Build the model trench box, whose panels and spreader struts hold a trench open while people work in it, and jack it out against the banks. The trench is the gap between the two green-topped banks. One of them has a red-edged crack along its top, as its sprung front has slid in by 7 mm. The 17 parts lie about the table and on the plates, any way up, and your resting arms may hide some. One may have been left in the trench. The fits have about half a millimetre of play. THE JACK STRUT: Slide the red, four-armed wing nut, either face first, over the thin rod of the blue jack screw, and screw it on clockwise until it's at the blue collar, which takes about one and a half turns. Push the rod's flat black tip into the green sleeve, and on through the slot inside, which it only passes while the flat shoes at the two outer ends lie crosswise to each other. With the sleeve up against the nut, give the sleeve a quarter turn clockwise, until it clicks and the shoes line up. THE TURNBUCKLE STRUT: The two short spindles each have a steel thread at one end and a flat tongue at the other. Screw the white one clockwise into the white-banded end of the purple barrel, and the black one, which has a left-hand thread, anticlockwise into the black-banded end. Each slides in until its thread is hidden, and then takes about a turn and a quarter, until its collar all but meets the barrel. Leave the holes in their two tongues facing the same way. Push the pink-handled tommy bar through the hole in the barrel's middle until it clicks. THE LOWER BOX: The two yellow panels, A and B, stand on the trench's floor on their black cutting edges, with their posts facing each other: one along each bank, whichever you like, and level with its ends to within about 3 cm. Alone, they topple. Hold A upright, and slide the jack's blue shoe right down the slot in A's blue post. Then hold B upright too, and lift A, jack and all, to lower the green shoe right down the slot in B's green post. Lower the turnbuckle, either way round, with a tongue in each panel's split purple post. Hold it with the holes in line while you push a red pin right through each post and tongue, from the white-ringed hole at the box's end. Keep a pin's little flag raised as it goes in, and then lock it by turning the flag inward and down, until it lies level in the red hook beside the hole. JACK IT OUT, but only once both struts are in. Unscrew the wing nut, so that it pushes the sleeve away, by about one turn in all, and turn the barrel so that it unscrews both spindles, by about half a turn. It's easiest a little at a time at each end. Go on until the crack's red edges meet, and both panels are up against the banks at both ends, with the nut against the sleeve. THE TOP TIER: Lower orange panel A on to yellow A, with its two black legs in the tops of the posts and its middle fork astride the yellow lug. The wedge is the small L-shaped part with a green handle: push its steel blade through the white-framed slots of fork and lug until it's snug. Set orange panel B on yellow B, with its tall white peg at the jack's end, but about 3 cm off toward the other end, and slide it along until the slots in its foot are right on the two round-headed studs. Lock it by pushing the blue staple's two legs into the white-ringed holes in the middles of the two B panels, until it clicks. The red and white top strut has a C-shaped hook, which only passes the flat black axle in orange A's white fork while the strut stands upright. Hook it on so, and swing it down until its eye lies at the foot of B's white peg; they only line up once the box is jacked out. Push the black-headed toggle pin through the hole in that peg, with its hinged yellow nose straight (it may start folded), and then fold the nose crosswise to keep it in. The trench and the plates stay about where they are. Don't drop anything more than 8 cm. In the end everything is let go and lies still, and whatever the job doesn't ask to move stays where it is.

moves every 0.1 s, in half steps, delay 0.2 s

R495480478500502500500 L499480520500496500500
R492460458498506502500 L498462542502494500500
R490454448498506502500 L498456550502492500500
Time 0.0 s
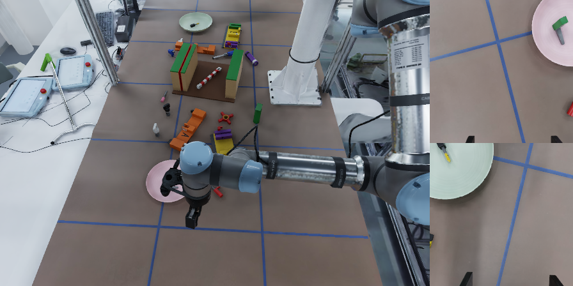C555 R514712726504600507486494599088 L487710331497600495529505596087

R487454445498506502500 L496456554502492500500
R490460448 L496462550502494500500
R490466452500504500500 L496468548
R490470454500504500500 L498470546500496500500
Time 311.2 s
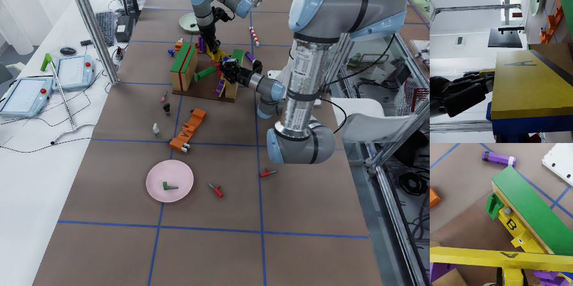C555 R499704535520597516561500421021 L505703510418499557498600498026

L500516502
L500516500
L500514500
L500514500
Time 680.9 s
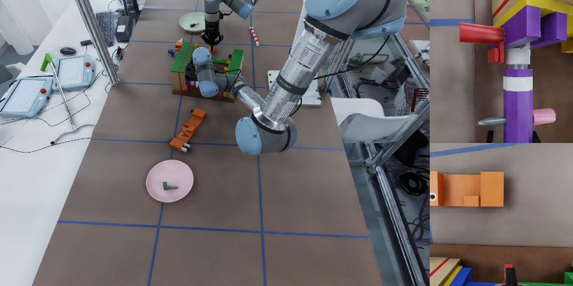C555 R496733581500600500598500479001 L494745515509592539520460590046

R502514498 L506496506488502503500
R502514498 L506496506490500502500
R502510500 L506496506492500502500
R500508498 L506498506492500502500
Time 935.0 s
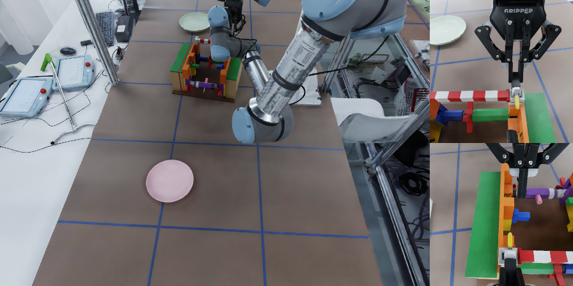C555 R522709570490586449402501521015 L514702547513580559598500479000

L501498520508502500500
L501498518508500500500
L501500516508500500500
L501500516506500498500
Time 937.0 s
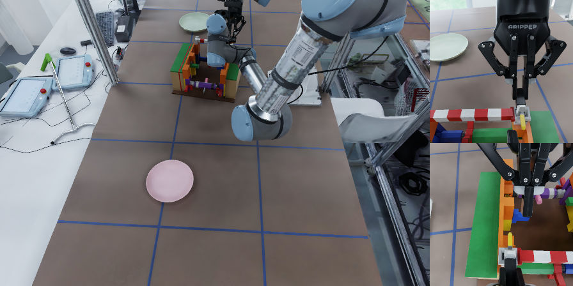C555 R522709570490586449402501521015 L514702553515571568598500479000

hold
hold
hold
hold
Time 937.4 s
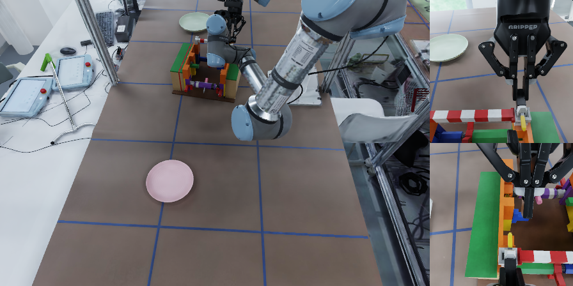C555 R522709570490586449402501521015 L514703554515571569598500479000

L502502502
L502504502
L502504504
L500506504
L500506504
L500506504
L500508504
L500508504
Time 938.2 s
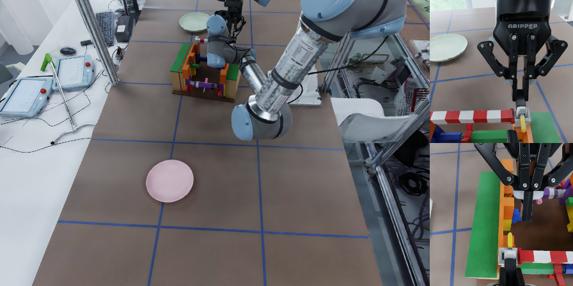C555 R522709570490586449402501521015 L514703555515571569598500479000

L500508504
L498508504
L498506504
L498506504
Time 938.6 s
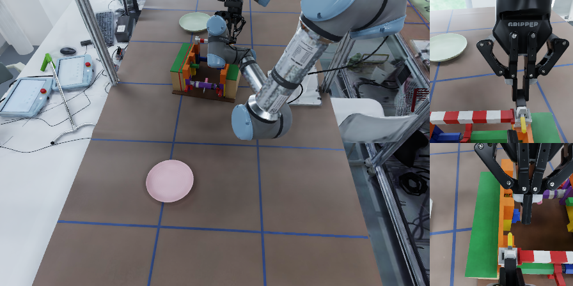C555 R522709570490586449402501521015 L514704555515571569598500479000

L500506504
L500506504
L500506504
L500508504
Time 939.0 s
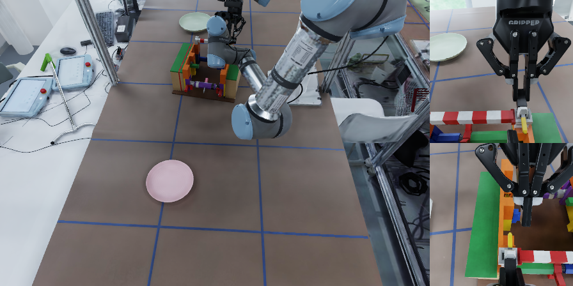C555 R522709570490586449402501521015 L514705556515571569598500479000

L500508502
L500508502
L500508502
L500506504502502500500
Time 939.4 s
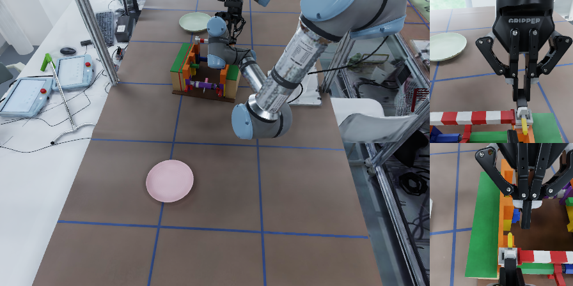C555 R522709570490586449402501521015 L514706556515571569598500479000

L498506504
L498506504
L500506504
L500506504
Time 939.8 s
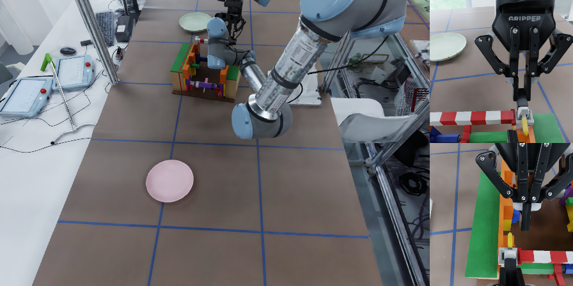C555 R522709570490586449402501521015 L514707557516571569598500478000

L500506504
L500508504
L500508504
L500508504
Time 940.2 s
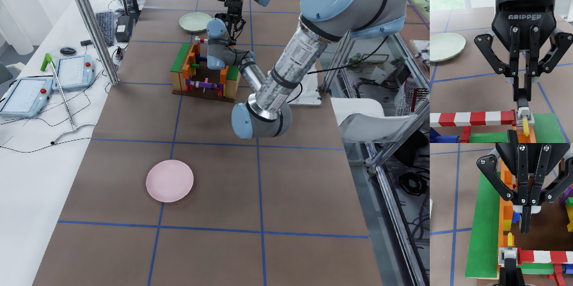C555 R522709570490586449402501521015 L515708557516570569597500478000

L500506504
L500506504
L500506504
L498508502
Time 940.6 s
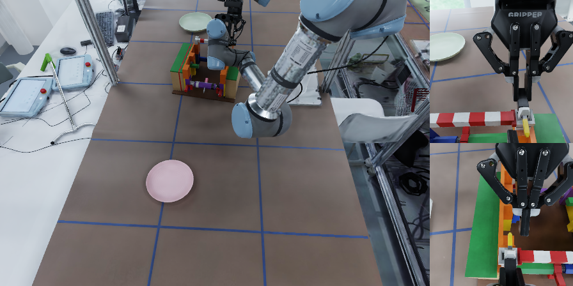C555 R522709570490586449402501521015 L515709558516570569597500478000

L498506502
L500506502
L502506502
L502506502
